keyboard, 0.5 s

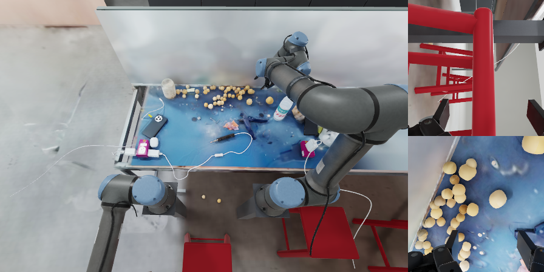R 313 767 759, -29 95 11, 46 24 -85, 67. L -188 1311 -236, 88 0 47, 0 -100 0, 87. Camera 952, -1 88 47, 100 1 0

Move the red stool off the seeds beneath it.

R> x1 L> d55 w31
